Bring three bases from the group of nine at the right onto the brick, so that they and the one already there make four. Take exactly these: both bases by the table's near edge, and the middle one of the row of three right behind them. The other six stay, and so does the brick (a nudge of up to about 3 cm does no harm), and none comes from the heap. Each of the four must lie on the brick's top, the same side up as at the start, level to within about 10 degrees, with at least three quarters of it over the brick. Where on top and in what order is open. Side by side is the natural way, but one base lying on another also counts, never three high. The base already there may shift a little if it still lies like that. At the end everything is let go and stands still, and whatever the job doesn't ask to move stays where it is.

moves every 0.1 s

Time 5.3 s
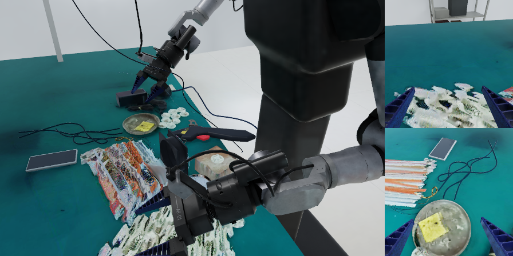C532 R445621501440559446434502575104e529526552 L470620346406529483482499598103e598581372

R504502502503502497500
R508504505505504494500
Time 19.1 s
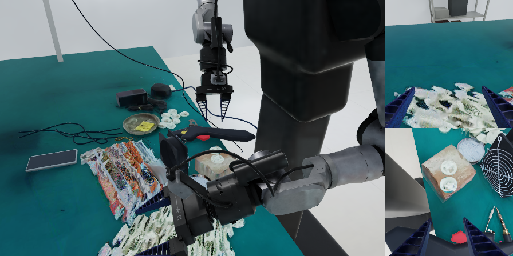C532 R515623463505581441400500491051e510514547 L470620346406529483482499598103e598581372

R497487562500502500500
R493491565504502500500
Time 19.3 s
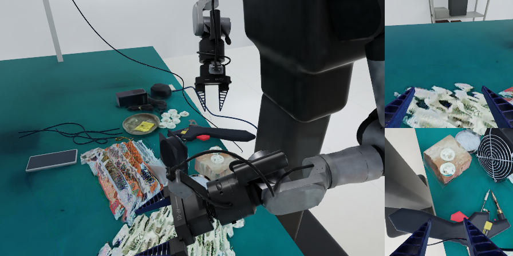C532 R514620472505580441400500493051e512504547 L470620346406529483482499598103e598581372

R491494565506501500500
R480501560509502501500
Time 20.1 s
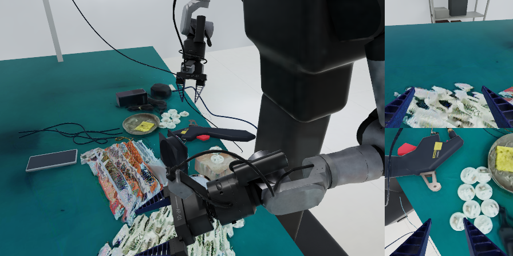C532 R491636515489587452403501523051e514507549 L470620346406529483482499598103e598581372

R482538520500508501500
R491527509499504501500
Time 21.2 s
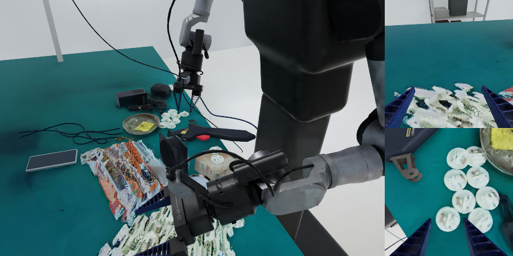C532 R487647519486586451404500529051e516519550 L470620346406529483482499598103e598581372

R500504499
R499504500
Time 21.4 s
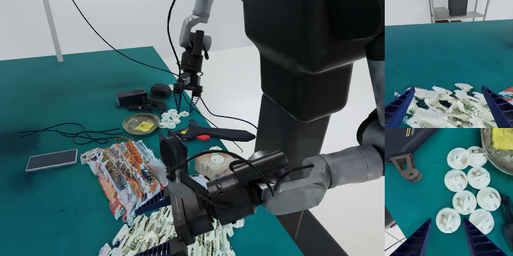C532 R487647518486586451404500529051e516519550 L470620346406529483482499598103e598581372

R499503501
R500503501
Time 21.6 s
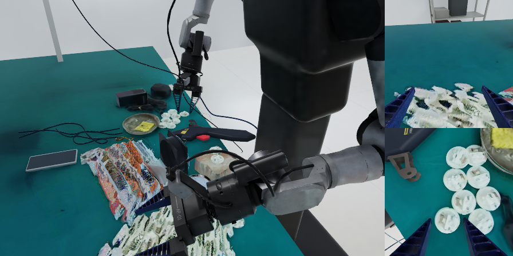C532 R487648519485586451404500529051e516520550 L470620346406529483482499598103e598581372

R501503500
R501503500
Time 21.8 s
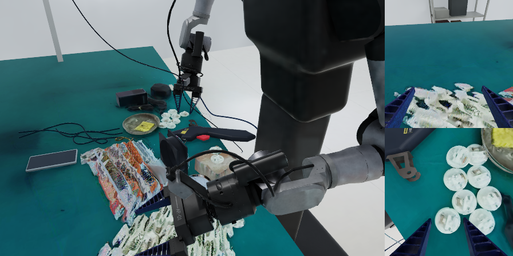C532 R487648519485586451404500529051e516520550 L470620346406529483482499598103e598581372

R500503500
R500503500
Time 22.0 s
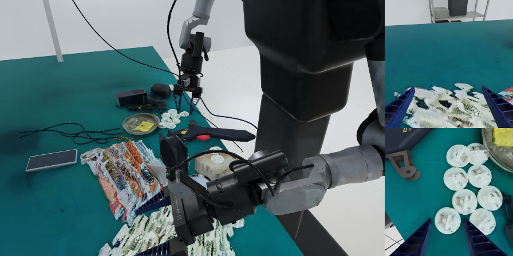C532 R487649519485586451404500529051e516521550 L470620346406529483482499598103e598581372

R500503500
R500502500
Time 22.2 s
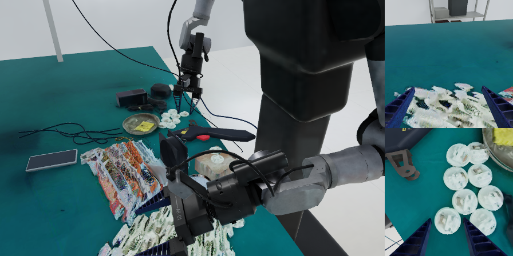C532 R487649519486586451404500529051e516522549 L470620346406529483482499598103e598581372

hold
hold
hold
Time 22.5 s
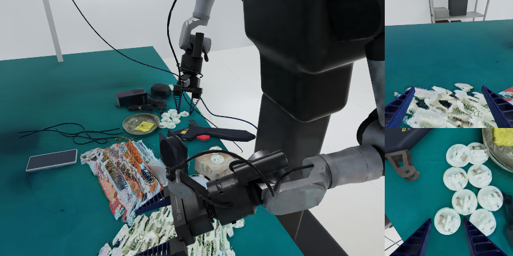C532 R487649519486586451404500529051e516522549 L470620346406529483482499598103e598581372

R500501500500500499479
R500502500500500499479
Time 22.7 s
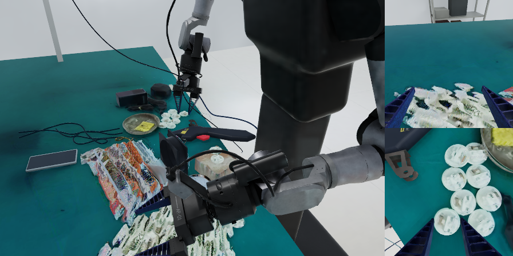C532 R486649519486586451404500529039e516522549 L470620346406529483482499598103e598581372

R502502500500500500489
R503501500500500500494
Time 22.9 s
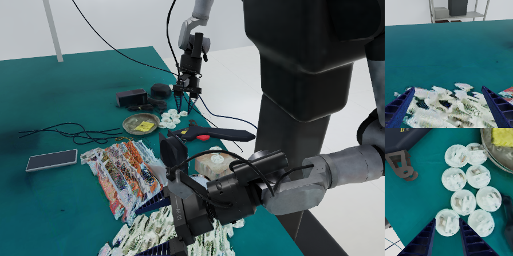C532 R486649519486586451404500528037e515522549 L470620346406529483482499598103e598581372

R503501500500500500494
R502502500501500499494
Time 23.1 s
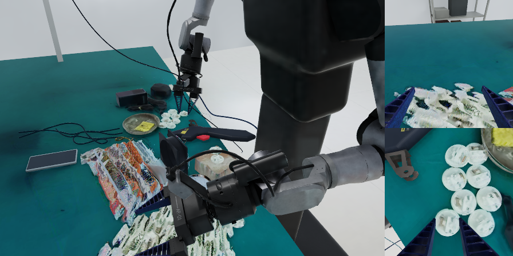C532 R486649519486586451404500528037e516522549 L470620346406529483482499598103e598581372

R502502500501501499504
R502501500
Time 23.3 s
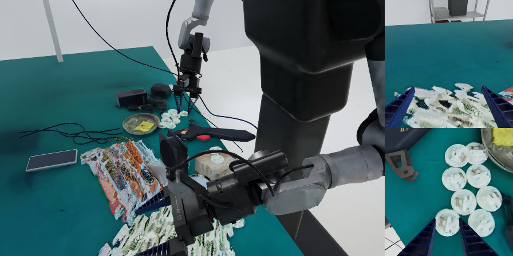C532 R486649519486586452404500529037e515521549 L470620346406529483482499598103e598581372

R502501500
R502501500
